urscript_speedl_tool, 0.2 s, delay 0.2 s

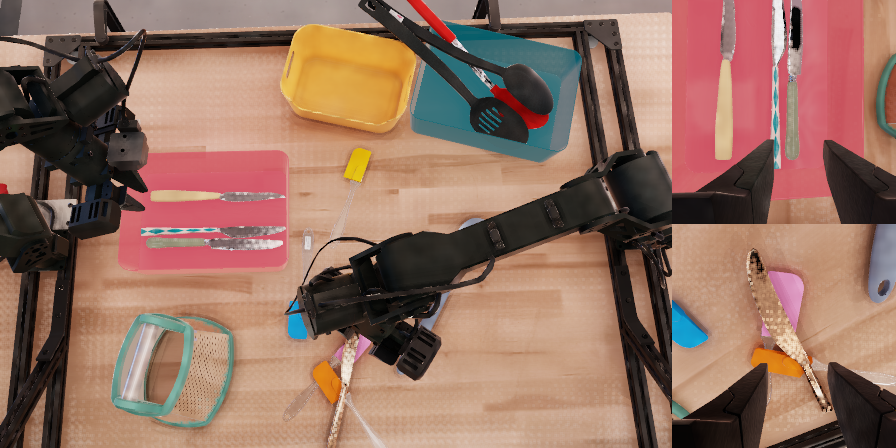R 34 846 75, -15 95 -26, 83 -2 -56, 29. L -273 786 268, 36 92 -16, 3 -18 -98, 24. Camera 936, 0 96 28, 100 0 0

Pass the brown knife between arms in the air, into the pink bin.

speedl(in_tool([-0.132, 0.004, 0.065, -0.12, -0.12, -0.51]), a=5) # right
rq_move(159) # right
speedl(in_tool([0.000, 0.000, 0.000, 0.00, 0.00, 0.00]), a=5) # left
rq_move(177) # left
